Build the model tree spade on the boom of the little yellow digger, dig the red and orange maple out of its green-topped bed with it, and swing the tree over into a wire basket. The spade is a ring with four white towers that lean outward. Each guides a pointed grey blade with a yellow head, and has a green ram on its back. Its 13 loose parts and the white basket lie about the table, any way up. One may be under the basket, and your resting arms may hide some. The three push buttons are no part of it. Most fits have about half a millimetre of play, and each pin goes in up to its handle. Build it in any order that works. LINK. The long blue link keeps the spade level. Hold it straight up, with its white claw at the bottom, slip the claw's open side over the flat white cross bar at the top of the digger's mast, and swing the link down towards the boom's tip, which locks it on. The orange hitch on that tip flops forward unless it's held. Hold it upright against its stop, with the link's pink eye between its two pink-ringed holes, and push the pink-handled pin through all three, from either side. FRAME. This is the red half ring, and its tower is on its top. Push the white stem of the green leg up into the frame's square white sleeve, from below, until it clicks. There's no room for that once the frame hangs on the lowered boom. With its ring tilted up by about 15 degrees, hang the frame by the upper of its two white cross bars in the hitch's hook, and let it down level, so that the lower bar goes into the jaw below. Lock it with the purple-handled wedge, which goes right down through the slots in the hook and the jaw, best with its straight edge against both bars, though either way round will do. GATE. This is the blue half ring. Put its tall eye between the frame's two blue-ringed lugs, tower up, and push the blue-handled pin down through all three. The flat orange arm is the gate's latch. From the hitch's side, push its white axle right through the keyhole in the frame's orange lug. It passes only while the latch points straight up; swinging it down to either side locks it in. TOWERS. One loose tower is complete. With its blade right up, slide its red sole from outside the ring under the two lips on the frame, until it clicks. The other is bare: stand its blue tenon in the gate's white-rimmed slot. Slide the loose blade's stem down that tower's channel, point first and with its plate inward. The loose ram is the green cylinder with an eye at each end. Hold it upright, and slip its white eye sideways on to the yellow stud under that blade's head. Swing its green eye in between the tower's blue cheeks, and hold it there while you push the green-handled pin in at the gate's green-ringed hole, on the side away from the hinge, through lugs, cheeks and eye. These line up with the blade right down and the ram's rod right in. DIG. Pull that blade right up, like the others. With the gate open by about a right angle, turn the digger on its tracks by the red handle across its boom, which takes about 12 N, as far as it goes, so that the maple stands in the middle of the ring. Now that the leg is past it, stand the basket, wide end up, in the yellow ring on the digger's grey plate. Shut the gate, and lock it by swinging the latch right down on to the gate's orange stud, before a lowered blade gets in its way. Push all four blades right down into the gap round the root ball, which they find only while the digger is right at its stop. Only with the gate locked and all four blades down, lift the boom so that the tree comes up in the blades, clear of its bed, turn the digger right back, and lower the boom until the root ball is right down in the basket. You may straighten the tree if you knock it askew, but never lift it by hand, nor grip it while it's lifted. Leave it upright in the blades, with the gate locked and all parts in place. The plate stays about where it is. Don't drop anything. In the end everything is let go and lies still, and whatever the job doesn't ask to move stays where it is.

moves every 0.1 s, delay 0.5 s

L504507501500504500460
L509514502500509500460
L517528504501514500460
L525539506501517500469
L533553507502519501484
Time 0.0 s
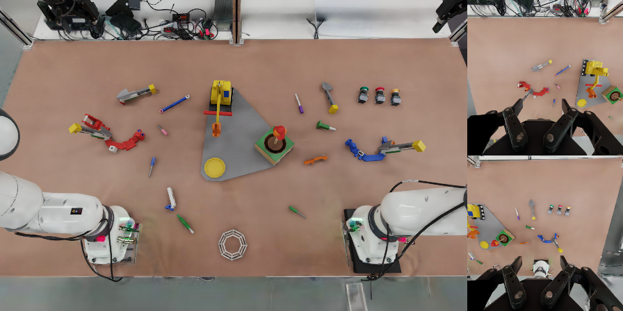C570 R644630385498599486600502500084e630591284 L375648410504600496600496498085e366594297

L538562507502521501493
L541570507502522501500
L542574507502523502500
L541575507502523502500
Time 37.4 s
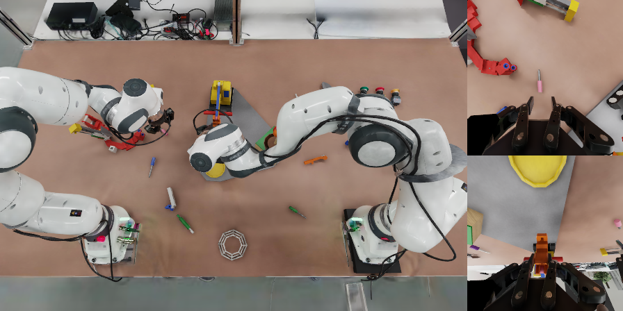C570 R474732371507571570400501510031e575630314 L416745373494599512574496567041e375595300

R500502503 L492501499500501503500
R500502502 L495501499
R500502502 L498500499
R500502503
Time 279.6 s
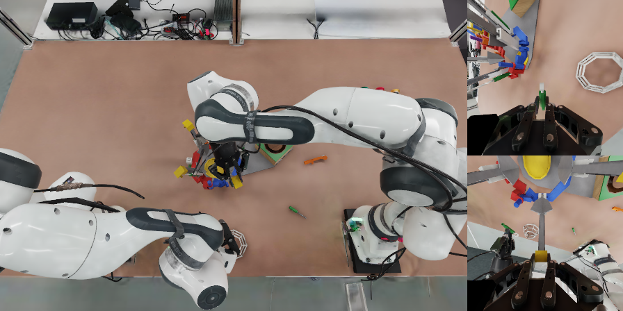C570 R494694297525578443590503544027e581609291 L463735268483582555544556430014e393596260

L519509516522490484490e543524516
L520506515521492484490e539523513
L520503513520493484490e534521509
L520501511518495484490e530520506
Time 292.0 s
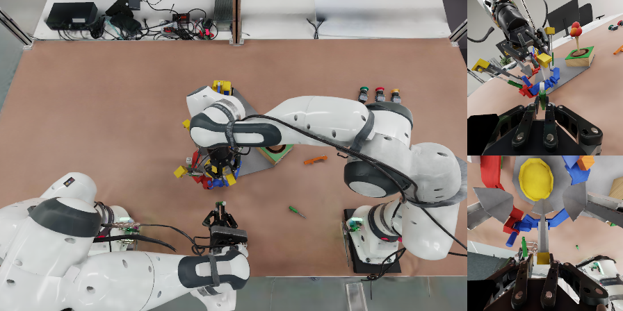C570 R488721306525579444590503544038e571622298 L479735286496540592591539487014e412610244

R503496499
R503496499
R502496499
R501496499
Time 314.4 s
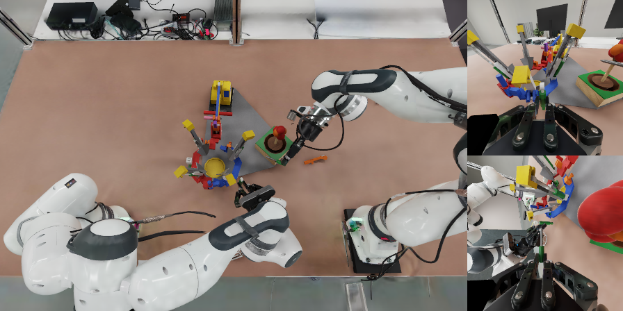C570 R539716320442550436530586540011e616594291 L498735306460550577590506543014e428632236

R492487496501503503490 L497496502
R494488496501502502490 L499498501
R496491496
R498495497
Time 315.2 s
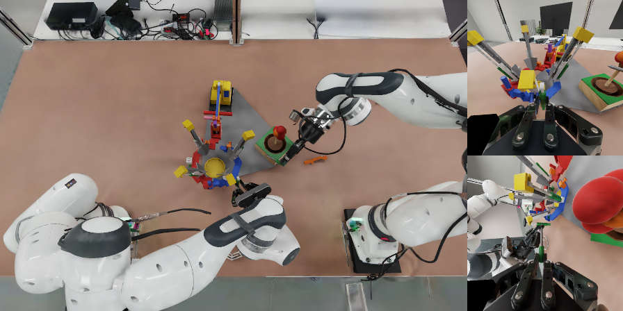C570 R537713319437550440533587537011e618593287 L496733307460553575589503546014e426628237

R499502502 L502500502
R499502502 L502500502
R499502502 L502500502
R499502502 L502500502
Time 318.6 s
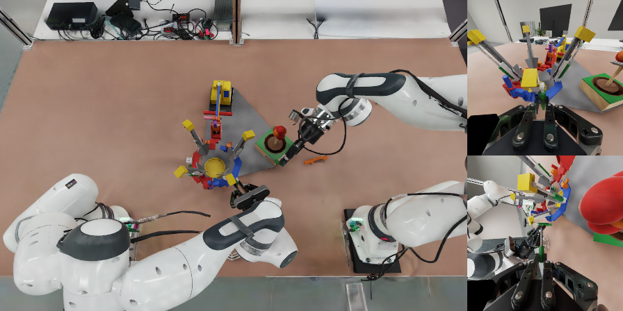C570 R537713319437550440533587537011e618592286 L495734306460551576589503545014e425628236

L502502500
L502502500
L502502500
hold
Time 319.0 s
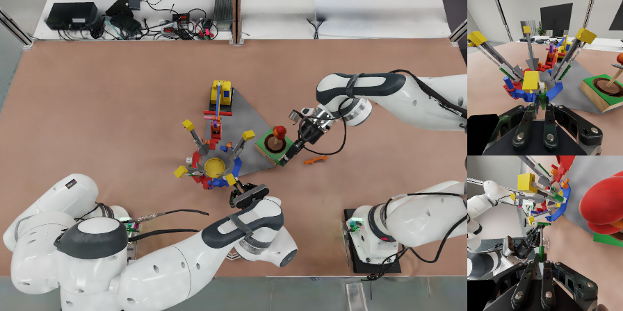C570 R537713319437550440533587537011e618592286 L495733306460552575589503545014e425627237

hold
L499501499499500500490
L498501498
L496501497
L494500496
L495500496
L496499496
L496499497
L496499498
L496499498
L497499498
L497499499
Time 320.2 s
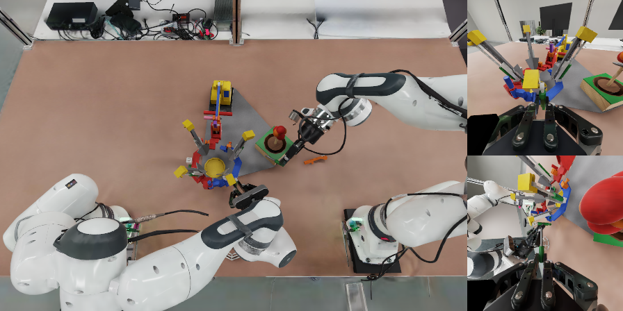C570 R537713319437550440533587537011e618592286 L494734306460552576589503545014e424627237

L498499499
hold
hold
hold
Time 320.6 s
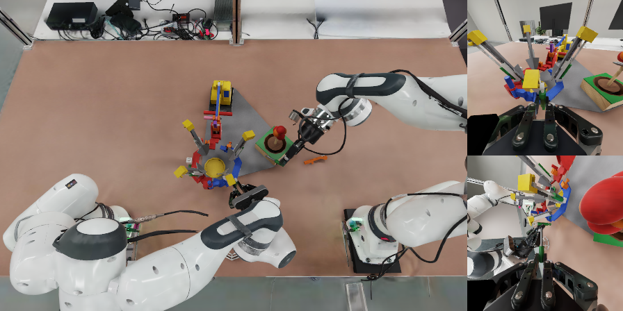C570 R537713319437550440533587537011e618592286 L494734306460552575589503545014e424627237

hold
hold
hold
L501500500500501499490
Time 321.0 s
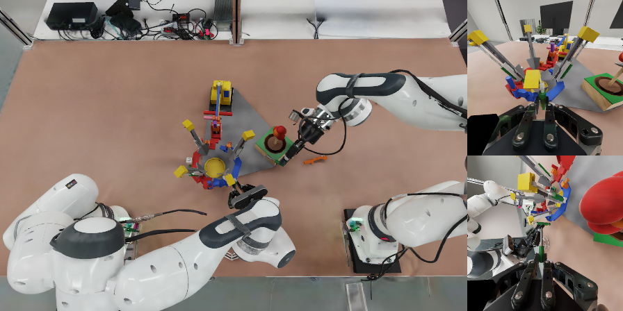C570 R537713319437550440533587537011e618592286 L493733305460553575589503545014e423626237

L501500500500502499490
hold
L499499499500502499490
L498498499
L497498499
L496499498
L495499498
L496499498
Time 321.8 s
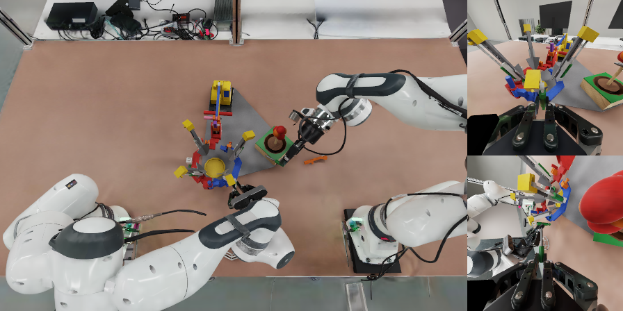C570 R537713319437550440533587537011e618592286 L493733305462553575590502544014e423625237

L497499499
hold
hold
hold
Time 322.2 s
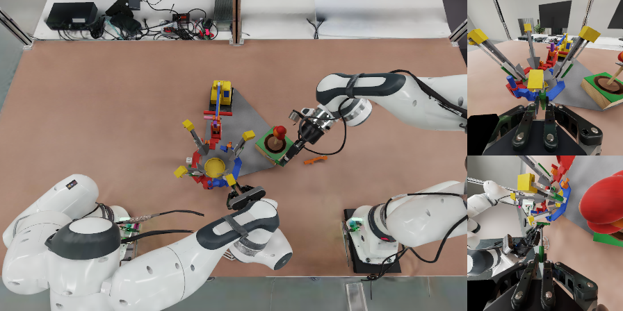C570 R537713319437550440533587537011e618592286 L492733304462554576590502544014e422624236

L501499501
L501499501
hold
hold
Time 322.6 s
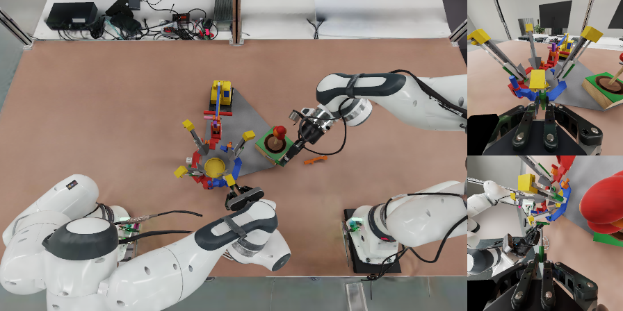C570 R537713319437550440533587537011e618592286 L491733304462554576590502544014e421623236

L499499499500501500490
L497500498
L495500498500501501490
L494500498
L495500499502501502490
L497500500503500502490
L498500501504500503490
L498500502505500503490
L498500503506500504490
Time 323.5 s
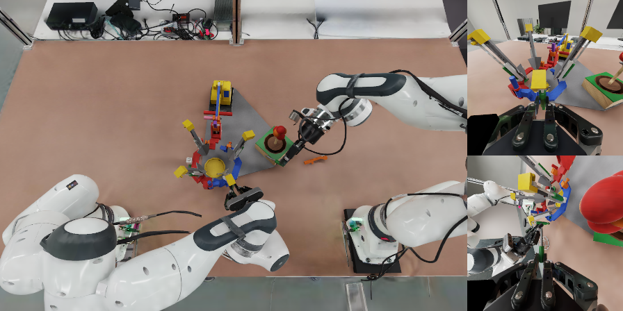C570 R537713319437550440533587537011e618592286 L490733304463553576591502542014e421623236

L499501503507499504490
L500501502506499503490
L501502501505499503490
L502501501504499502490
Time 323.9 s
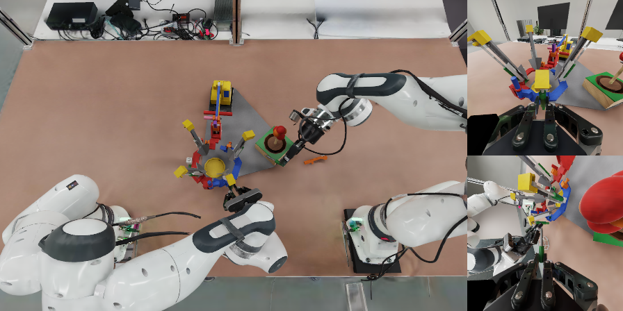C570 R537713319437550440533587537011e618592286 L489733304463552577591503542014e420623235

L502501501504499502490
L503501501503499502490
L503502500
L502502500
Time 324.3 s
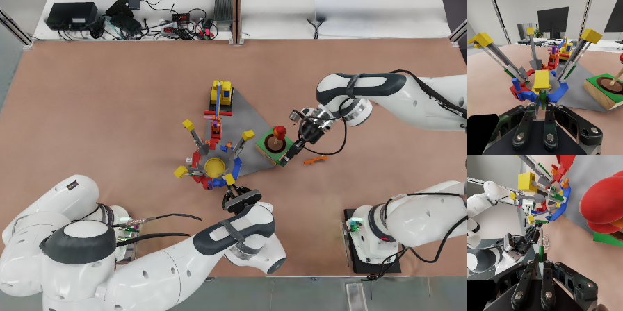C570 R537713319437550440533587537011e618592286 L489733304463549579591503541014e420624235

L502501499
hold
L500500498
L499500498
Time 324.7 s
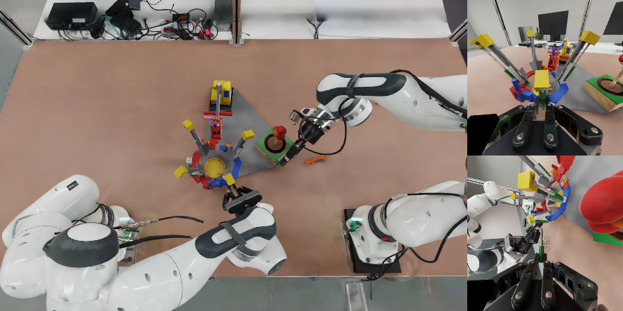C570 R537713319437550440533587537011e618592286 L489733305462546580591503542014e421625234

L498501498
L498501499
L498501499
L498501498
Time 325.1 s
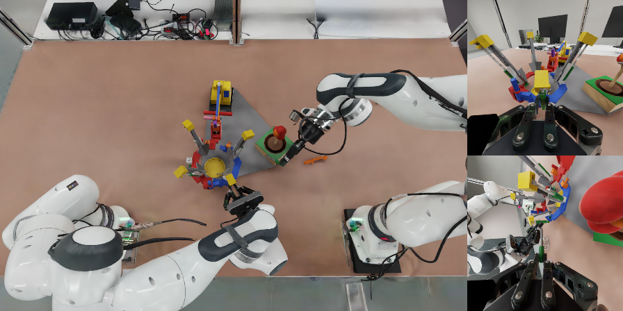C570 R537713319437550440533587537011e618592286 L490733305462545581591502542014e422627233

L498501498
L499500498
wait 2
L498501499
L498502500
L498502500
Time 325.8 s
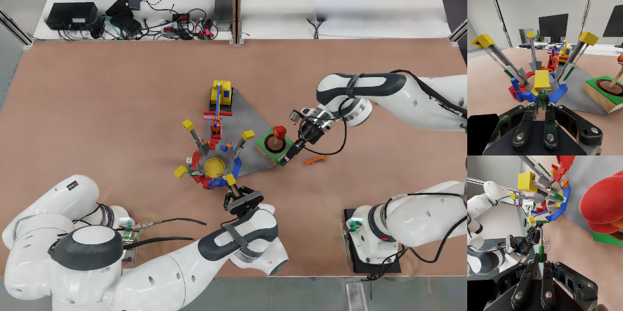C570 R537713319437550440533587537011e618592286 L489733305461546580591502542014e422627233

L498501500
hold
hold
hold
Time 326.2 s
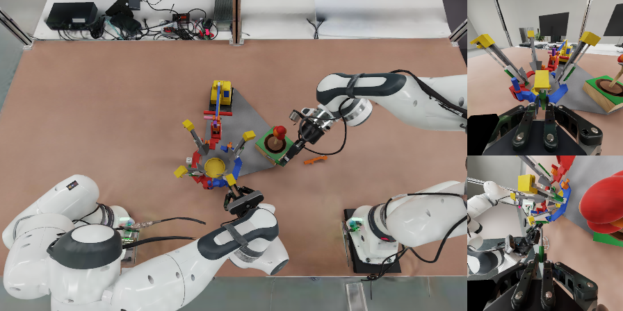C570 R537713319437550440533587537011e618592286 L490733304461546580590502543014e422626233

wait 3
L500501501502500501490
L500500502504500502490
L500500503505499502490
L500500504507499503490
L501500505508499504490
L502500505510499504490
L502500506511499505490
L502500507512499505490
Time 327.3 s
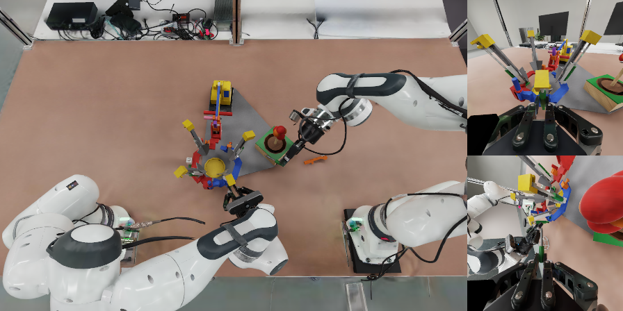C570 R537713319437550440533587537011e618592286 L489733304461546580590503542014e422626233

L502499507512499505490
L501499508512500505490
L501499508512500505490
L500498508513500505490
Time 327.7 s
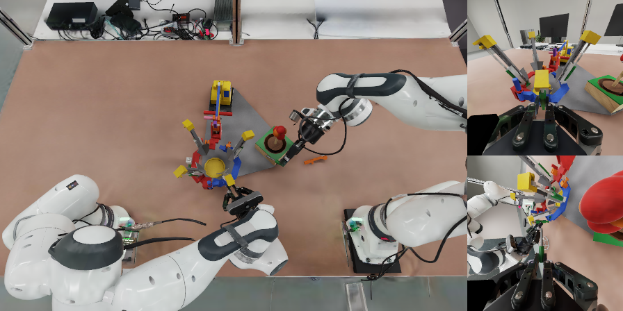C570 R537713319437550440533587537011e618592286 L488733304460544580590504543014e423628233

L500498508513500505490
L500498509513501505490
L500497509513501505490
L499497509513501505490
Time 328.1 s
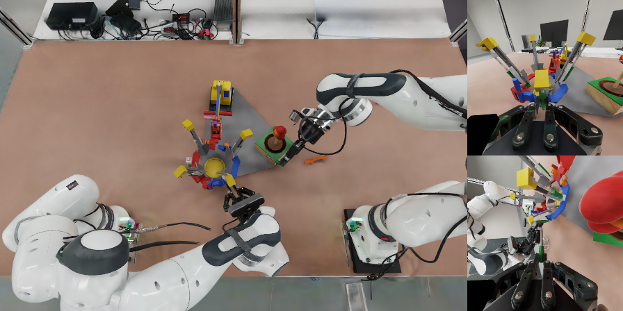C570 R537713319437550440533587537011e618592286 L488734304458539582590505544014e424631231

L499496509513500504490
L499496509514500504490
L499496510514501504490
L499496510514501504490
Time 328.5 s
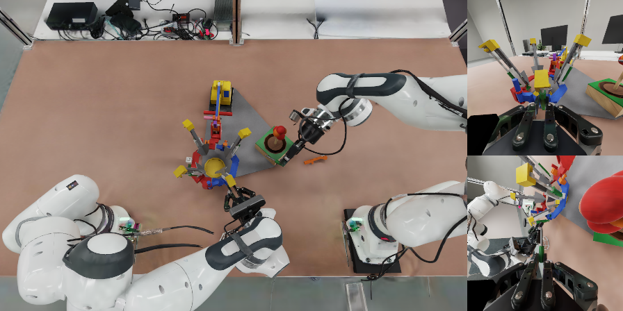C570 R537713319437550440533587537011e618592286 L488734305457534584590505544014e425634230

L499496509514501504490
L499496509514501504490
L499496508513501503490
L500496508511501502490
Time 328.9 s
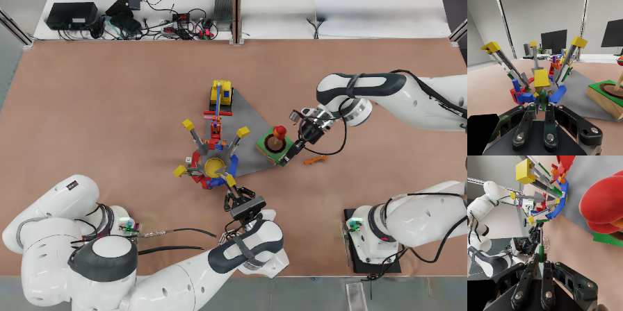C570 R537713319437550440533587537011e618592286 L488734305456529585590506544014e426637229

L500496508510500502490
L499496508509500501490
L499496508509500501490
L499496508509500501490
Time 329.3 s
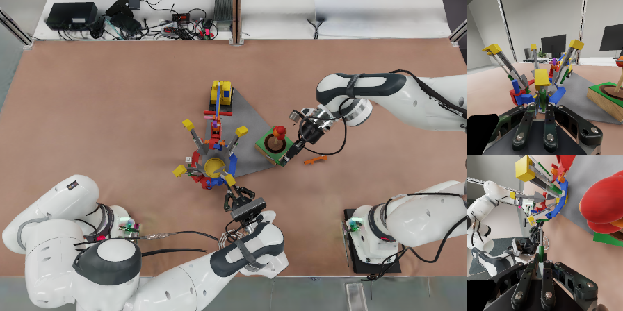C570 R537713319437550440533587537011e618592286 L488734306456524587590506544014e427640228

L499496508509500501490
L500496508509500501490
L500497507508499501490
L500497507507498500490
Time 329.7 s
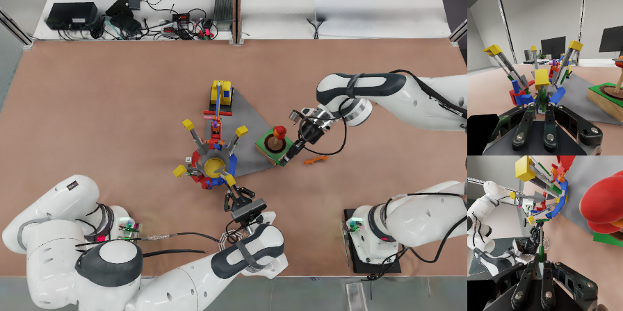C570 R537713319437550440533587537011e618592286 L488734306456523587590506544014e427641227

L501498506506497499490
L501498506505496499490
L502499504503495498490
L502500503502494497490
L502501502501493497490
L502501501500493497490
L502502500500493497490
L501502499499493497490
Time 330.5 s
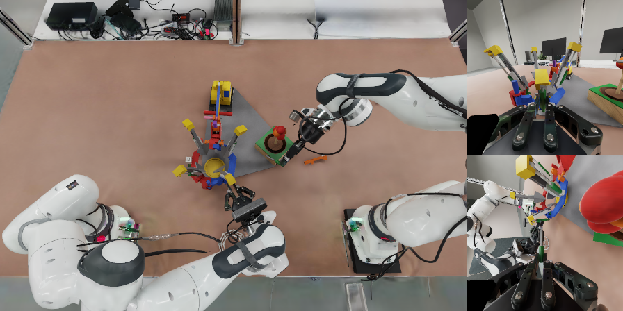C570 R537713319437550440533587537011e618592286 L488733307455521587589506545014e428642228

L501502498499493497490
L501503497499494497490
L502503496498494497490
L502503496498494497490
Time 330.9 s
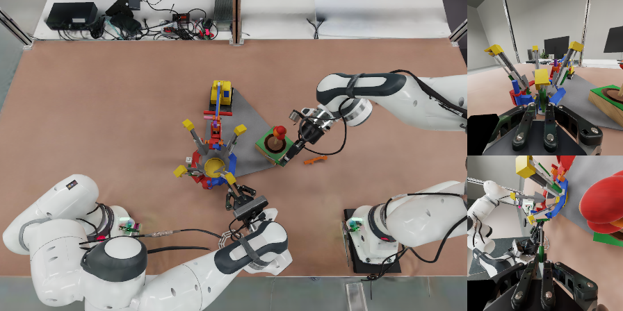C570 R537713319437550440533587537011e618592286 L489733307452524584587505549014e429642229

L502502496497495496490
L502502496496496496490
L501502496495497495490
L501501496494498495490
